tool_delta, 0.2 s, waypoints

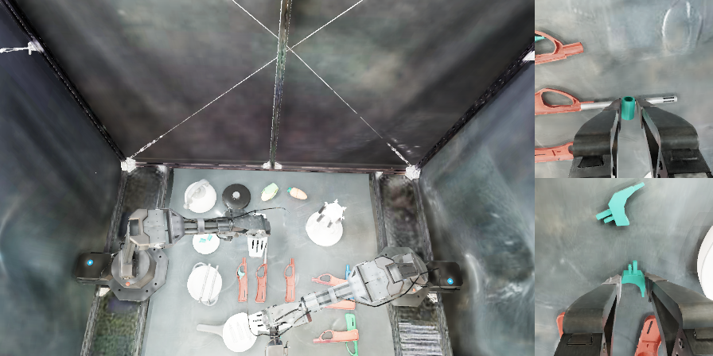R 51 1249 53, 1 100 -1, -99 1 -11, 21. L 5 1206 305, -1 100 -1, 9 1 100, 13. Camera 1264, 3 91 42, 100 -3 0

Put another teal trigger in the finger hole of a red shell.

R500500500500500500491 L501500507500500500487
